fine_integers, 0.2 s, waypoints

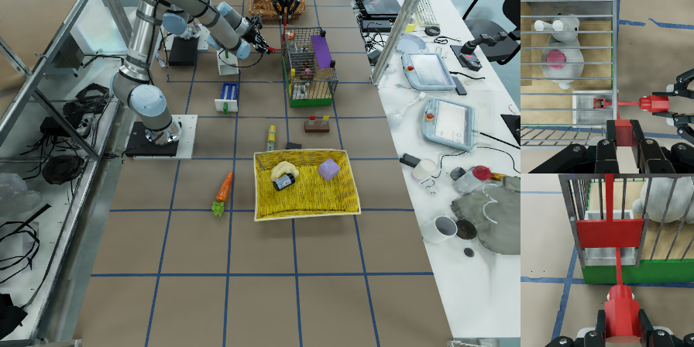R 467 162 73, 72 6 -69, 7 -100 -1, 31. L 545 177 221, 1 -21 -98, -100 -7 0, 16. Camera 428 -1120 979, 0 50 -87, 100 0 0
46710,16243,7312,-28555,-1002,-12114,3059,54532,17747,22126,21863,-20371,2288,1641

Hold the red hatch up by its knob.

44407,16080,7382,-28516,-999,-12208,49,54536,17747,22130,21858,-20367,2286,0
